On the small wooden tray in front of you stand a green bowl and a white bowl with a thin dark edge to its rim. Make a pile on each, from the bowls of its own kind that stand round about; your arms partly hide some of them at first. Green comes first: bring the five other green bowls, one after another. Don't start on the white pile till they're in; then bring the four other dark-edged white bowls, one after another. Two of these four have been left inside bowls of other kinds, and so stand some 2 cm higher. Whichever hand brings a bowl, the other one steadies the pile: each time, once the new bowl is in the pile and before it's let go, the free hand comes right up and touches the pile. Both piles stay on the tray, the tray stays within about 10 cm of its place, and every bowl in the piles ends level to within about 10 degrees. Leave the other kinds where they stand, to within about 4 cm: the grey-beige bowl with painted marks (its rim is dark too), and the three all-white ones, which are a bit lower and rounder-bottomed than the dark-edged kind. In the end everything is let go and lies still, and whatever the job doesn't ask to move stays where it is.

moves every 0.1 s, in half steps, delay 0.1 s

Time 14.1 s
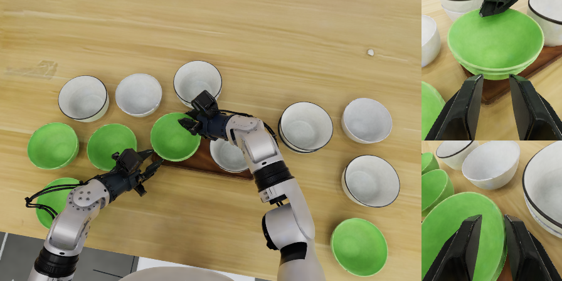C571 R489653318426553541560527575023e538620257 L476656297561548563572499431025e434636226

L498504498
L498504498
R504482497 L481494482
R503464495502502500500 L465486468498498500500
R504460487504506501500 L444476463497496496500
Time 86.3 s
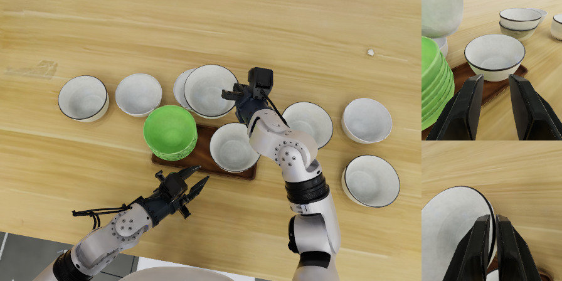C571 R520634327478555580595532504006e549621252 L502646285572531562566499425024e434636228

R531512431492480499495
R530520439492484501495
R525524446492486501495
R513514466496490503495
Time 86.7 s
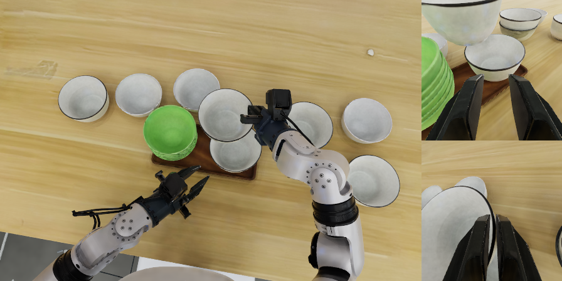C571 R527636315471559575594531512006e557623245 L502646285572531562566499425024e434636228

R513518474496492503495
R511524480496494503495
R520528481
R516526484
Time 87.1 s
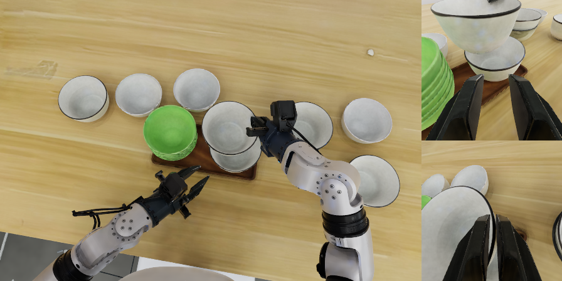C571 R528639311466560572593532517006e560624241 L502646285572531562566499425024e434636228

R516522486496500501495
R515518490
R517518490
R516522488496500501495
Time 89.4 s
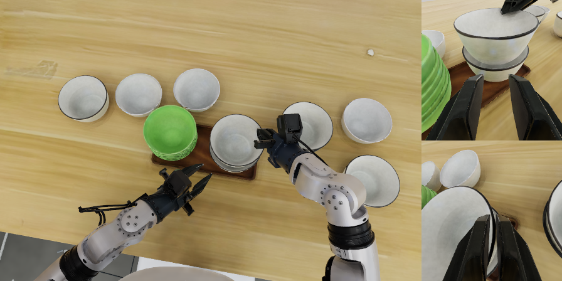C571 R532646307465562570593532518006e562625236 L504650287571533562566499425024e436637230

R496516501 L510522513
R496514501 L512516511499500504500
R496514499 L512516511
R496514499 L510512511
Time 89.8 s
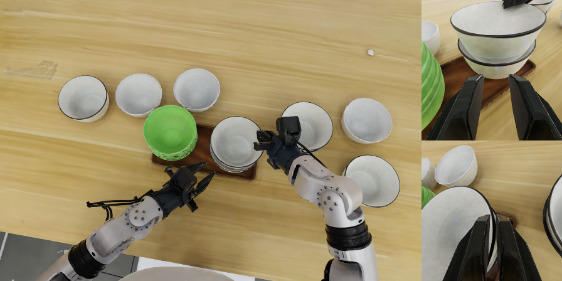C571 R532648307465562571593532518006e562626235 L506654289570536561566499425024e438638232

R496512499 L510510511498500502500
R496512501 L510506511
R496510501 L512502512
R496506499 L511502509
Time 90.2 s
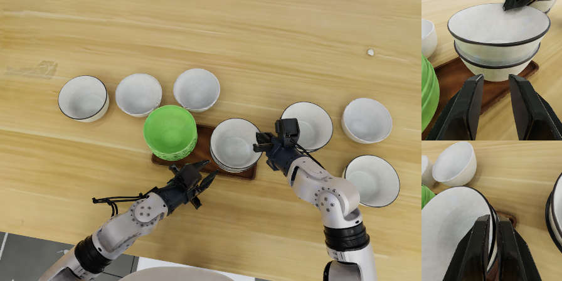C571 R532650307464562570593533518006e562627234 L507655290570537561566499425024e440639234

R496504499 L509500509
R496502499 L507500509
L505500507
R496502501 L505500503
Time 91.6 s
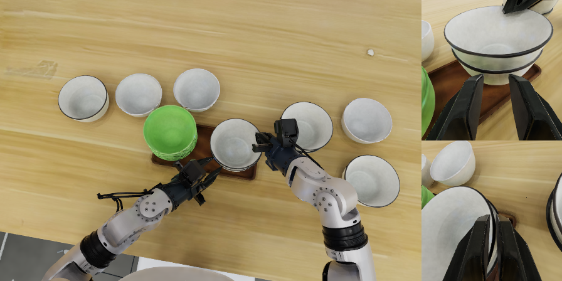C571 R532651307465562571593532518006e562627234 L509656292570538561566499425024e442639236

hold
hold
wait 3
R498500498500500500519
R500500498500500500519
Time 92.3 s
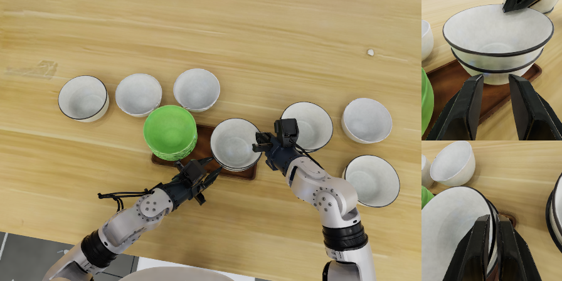C571 R532651307465562571593532518008e562627234 L509656292570538561566499425024e442639236

R500500498500500500514
R506502499
R506502499
R506502499
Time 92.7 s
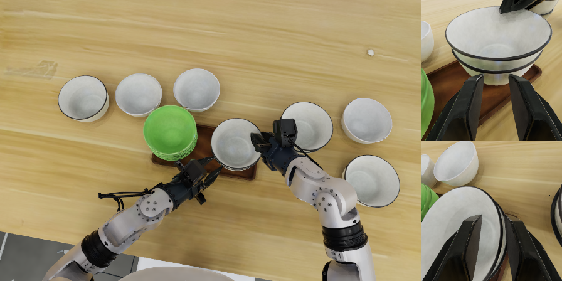C571 R531651307464561570593533519022e562627234 L509656292570537561566499425024e442639236

R504502499
R508482501 L493498495
R512462502502502498500 L488494489
R527454508504500497500 L481488482
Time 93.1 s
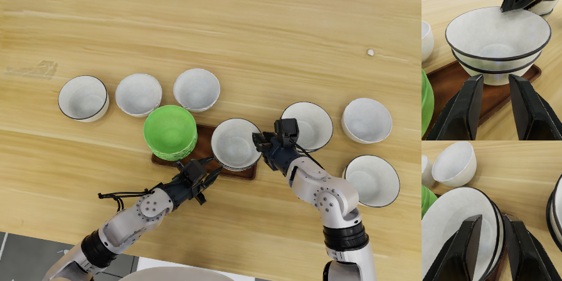C571 R532649307465562571593532518022e562626234 L509655292570537561566499425024e441639236

R542458512506500497500 L475486479
R565478517505502495500 L475484481
R574492522507502495500 L479482483500500498500
R582498527509504493500 L480484485
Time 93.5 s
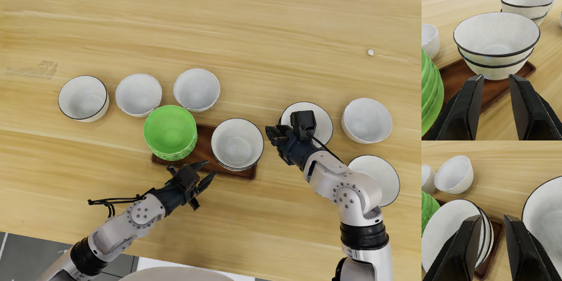C571 R539643309466560572593530519022e566622235 L506652289570536561566500425024e438638233

R582500527509504493500 L484482486500498498500
R580502525509504493500 L486476488502500498500
R580502525509504493500 L486480490
R563502519507502493500 L489486491500500500500
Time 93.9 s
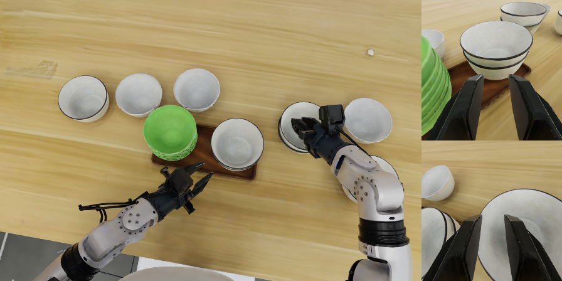C571 R553643313469557576595526519022e569617234 L504648287571534562566500425024e436637231

R557504516505502493500 L491488491
R548502513505502495500 L491490493500498498500
R546500512505502495500 L491492493
R538500509503502495500 L493494495
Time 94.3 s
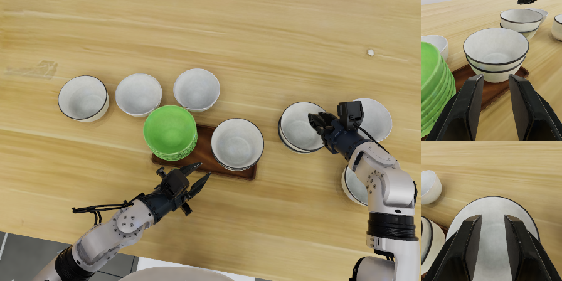C571 R562644316471555578595524519022e569615236 L503645286571532562566500425024e435637230

R531500508503502494500 L494492497
R527500506503502495500 L494498497
R525498507 L494498497500500500500
R523496507 L495498497
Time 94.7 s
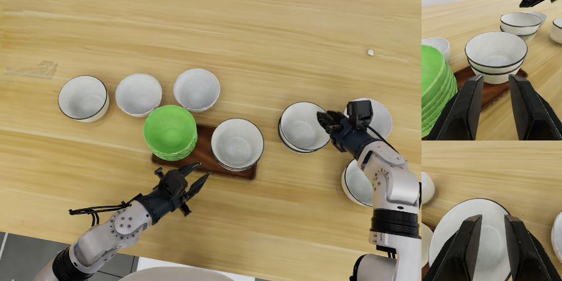C571 R567644317472554579596522519022e569614237 L502643286571531563566499425024e435636230

R523498507501502496500 L495496497e486490504
R523500505 L495496497e487490506
R515500504 L497500494
R508500503 L499502494
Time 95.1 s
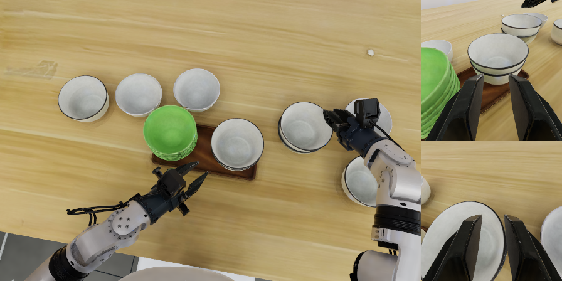C571 R570644318473554580596522518022e569613238 L502642286571530563566500425024e433635231

L497506496
L497506496
L497506496
L497506496
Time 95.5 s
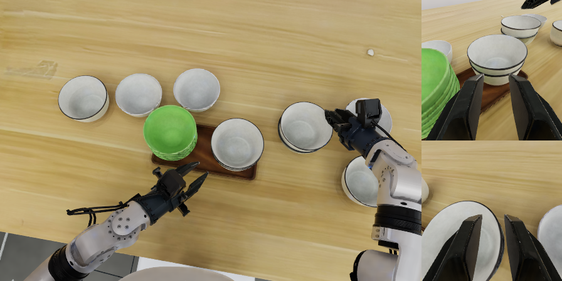C571 R570644318473554580596521518022e569613238 L502642286571530563566500425024e433635231

L497504496
hold
hold
hold
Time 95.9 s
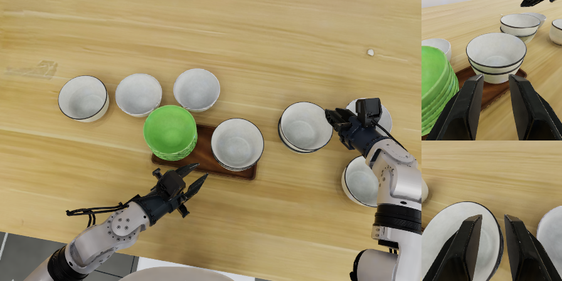C571 R571644318474554580596521518022e569613238 L502643285572531563566499425024e433635230

hold
R498508502
R498516502
R500530502
R502538502
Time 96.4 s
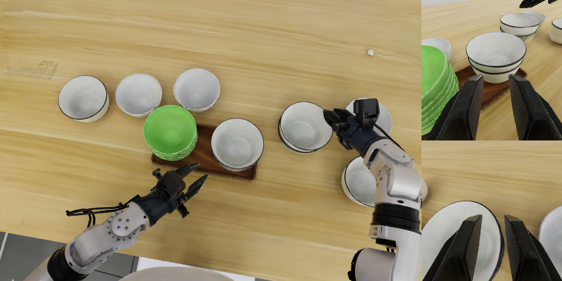C571 R570645318473553580596521518022e568614239 L502643285571531563566499425024e433635230

R504540499
R508534497
R505522495
R501514496
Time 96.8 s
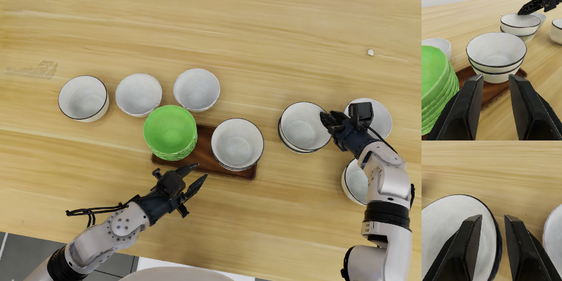C571 R570650319473553581596521518022e567616240 L501643285571531563566499425024e433635230

R501510496498500498478
R501508496498500498478
R501508496498500498490
R501508496498500500495
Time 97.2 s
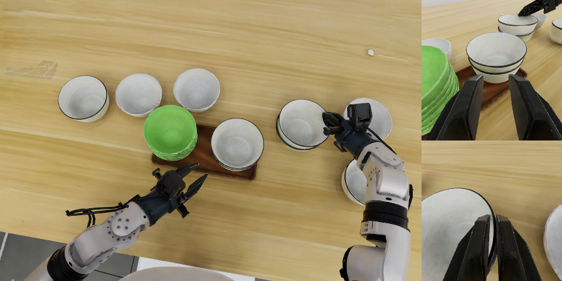C571 R570651319473553580596520519006e566616240 L501643285571531563566499425024e433635230

R501506496500500500495
R501506496500502500495
R502492498
R502482498
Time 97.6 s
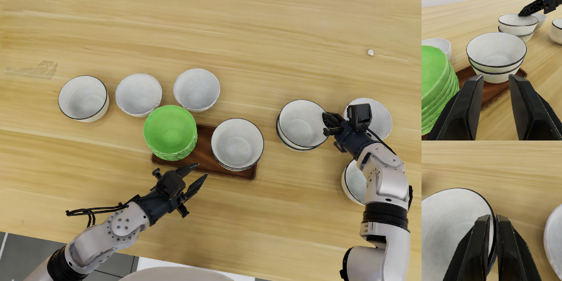C571 R570651319473553581596519519006e567616240 L501643285571531563566499425024e433635230

R502456498
R500430500
R495416505505498503495
R491412509506496503495
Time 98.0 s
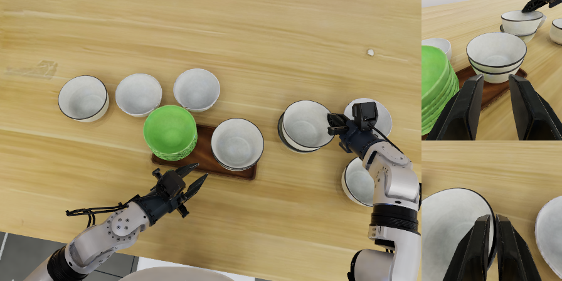C571 R572646317476557578597519516006e568614238 L501643285571531563566499425024e433635230

R491438509506496503495
R495460509506498503495
R495476509508498503495
R495474509508498503495
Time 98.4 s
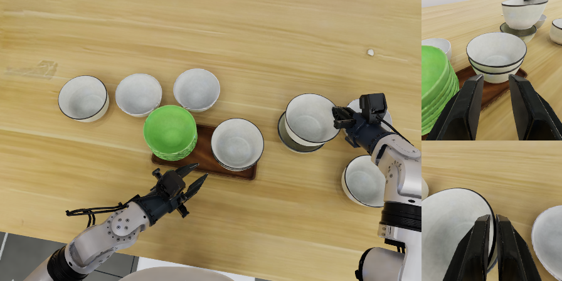C571 R571640317475558578597519517006e570610239 L501643285571531563566499425024e433635230

R495474509508498503495
R495476509508498503495
R497480506506500501495
R499486506
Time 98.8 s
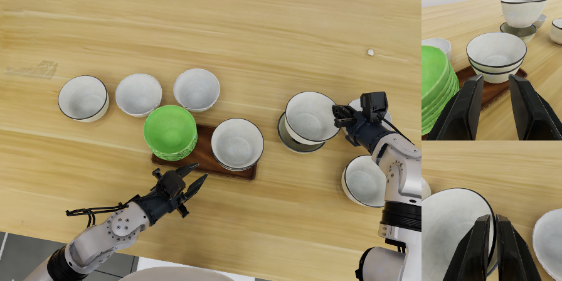C571 R571639318474556579596520517006e570610239 L501643285571531563566499425024e433635230

R499490504
hold
hold
hold
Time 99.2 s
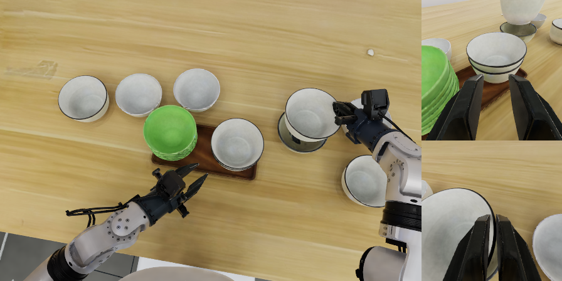C571 R570637319474554580596519518006e570610239 L501643285571531563566499425024e433635230

hold
R481498495500498502495
R460494491502494502495
R436492487502490502495
R423490484502490500495
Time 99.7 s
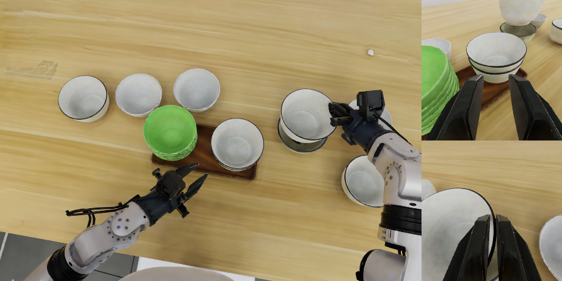C571 R567636318473554580596519519006e570611238 L501643285571531563566499425024e433635230

R427488484500490500495
R421490485500490502495
R421494483500490502495
R417498481501490504495
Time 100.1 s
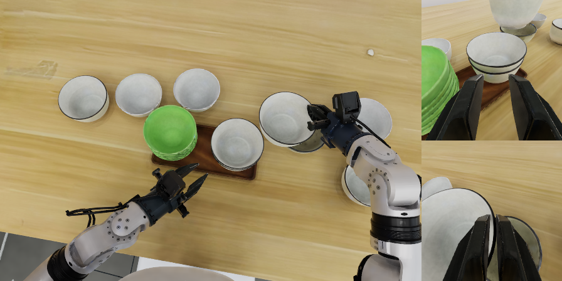C571 R554634315469554578595519525006e570614236 L501643285571531563566499425024e433635230

R421500483500490502495
R429504484500490502495
R440506486500492502495
R458506490
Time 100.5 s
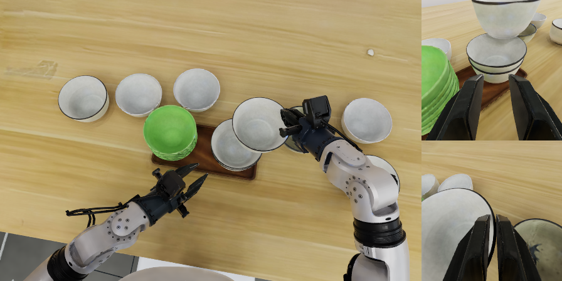C571 R541634313464553577593519531006e568617237 L501643285571531563566499425024e433635230

R467512493500496502495
R475518491
R475520493
R477518495500496500495
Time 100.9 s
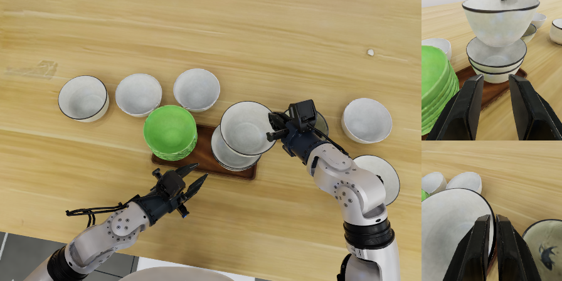C571 R535635312462552576592520533006e566620237 L501643285571531563566499425024e433635230

R479516497
R481516495
R481518495
R483518494
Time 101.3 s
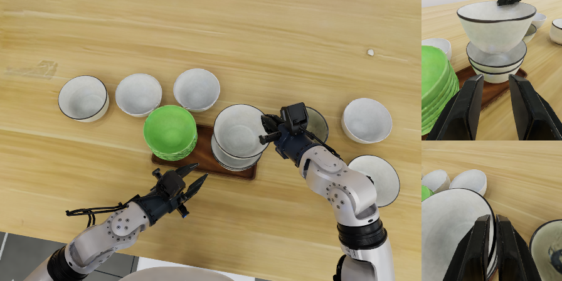C571 R532636311460552576592520535006e565621237 L501643285571531563566499425024e433635230

R485514496
R492510497
R494508499
R496508499
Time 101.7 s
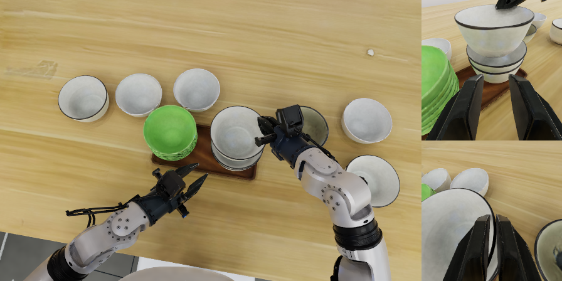C571 R531637311460552576592520535006e565622237 L501643285571531563566499425024e433635230

R496508499
R496508499
R498506498
R498504498
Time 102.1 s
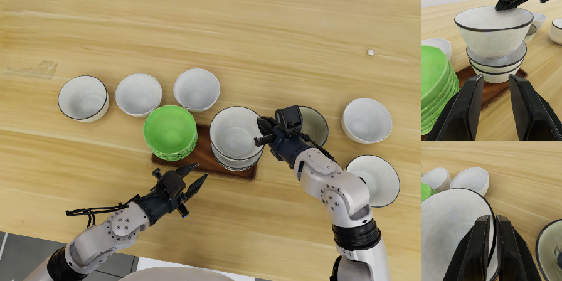C571 R531638311460552576592520535006e564622236 L501643285571531563566499425024e433635230

hold
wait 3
R502504498 L505506503
R503506495498498500495 L507510507
R505512495 L514520512498500502500
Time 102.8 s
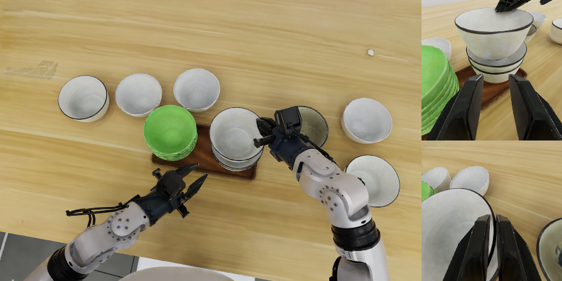C571 R530639310460552575592520535006e564623236 L502643286571531563566499425024e433635231

R505516495 L518522516497500505500
R508524499 L520528515497500505500
R506524499 L518532516495500507500
R504516501 L512524512
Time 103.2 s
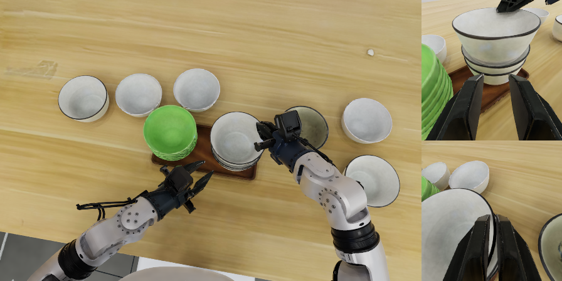C571 R531642309459553575591521535006e565623235 L505647288571534562566499425024e436637233

R500516502 L512516511
R500514502 L512516511499500504500
R502514500 L514512510
R502512500 L514508510498500502500
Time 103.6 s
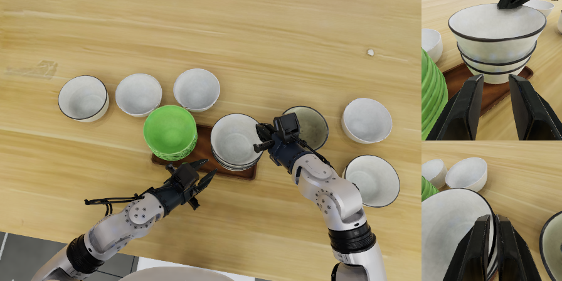C571 R531644309459552575591521535006e564624234 L507650290570536561566499425024e438638235

R500512500 L512508511
R500508500 L507506509
R502506500 L509504507
L511502505
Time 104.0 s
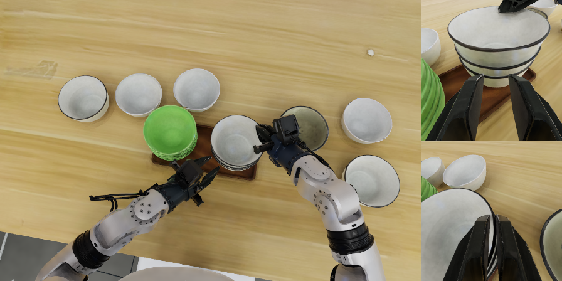C571 R531646309459552575591520535006e564625233 L508651291570537561566499425024e440638237

L511500507
L509500507
L507500505
L505500503
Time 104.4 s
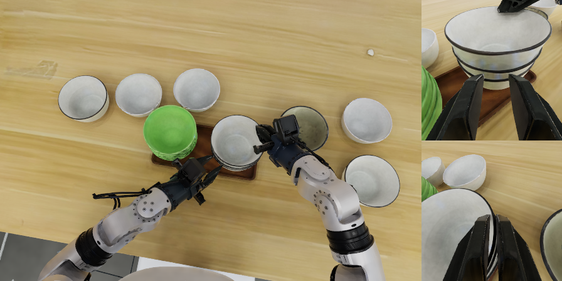C571 R531646310459552575591520535006e564625233 L509651292570537561566499425024e441638238

L503498504
L503498504
L502498502
hold
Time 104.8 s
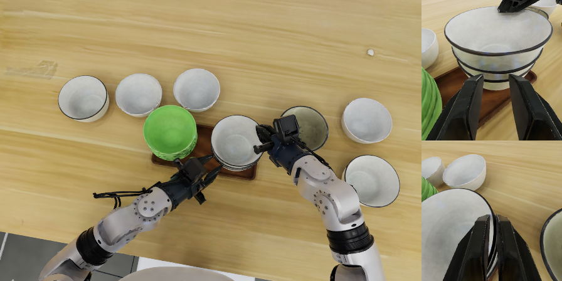C571 R531646310459552575591521535006e564625233 L509651292570538561566499425024e441638238

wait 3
R500502500500500502519
R500502500500500502519
R502502500500502500514
R502504500
